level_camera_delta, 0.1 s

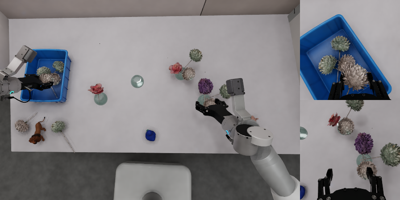R 213 731 180, -24 75 62, 97 17 17, 72. L -429 788 288, 26 87 42, 85 -1 -52, 46. Camera 895, 0 97 25, 100 0 0

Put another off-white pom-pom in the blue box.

R522504493498503499501 L476526495499499502472
